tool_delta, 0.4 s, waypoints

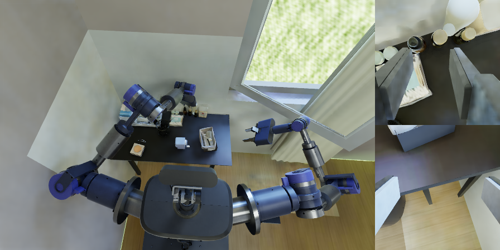R 366 1137 588, -62 76 21, 33 0 94, 65. L 0 1141 819, 16 94 30, 92 -3 -39, 29. Camera 1301, 0 86 50, 100 0 0

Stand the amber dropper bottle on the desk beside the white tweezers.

R500500500500500500499 L498476544507502490499
